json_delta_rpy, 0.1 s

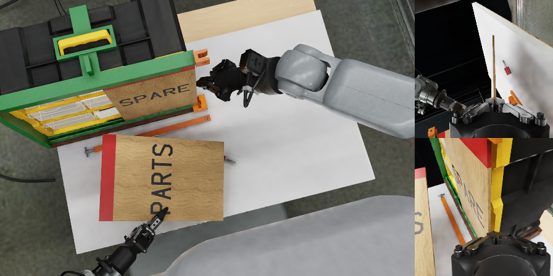R 471 -61 154, 32 63 -71, 90 -43 1, 0. L 204 81 109, 57 -80 -19, 17 35 -92, 4. Camera 120 1 1197, 20 -5 -98, -25 -97 0

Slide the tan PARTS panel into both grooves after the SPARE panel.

{"right": {"position": {"x": 0.1, "y": 5.5, "z": -1.1}, "rotation": {"roll": -0.5, "pitch": 0.1, "yaw": -0.3}}, "left": {"position": {"x": 9.8, "y": -8.1, "z": 8.0}, "rotation": {"roll": 2.1, "pitch": -2.6, "yaw": -2.8}, "grip": 0.00}}
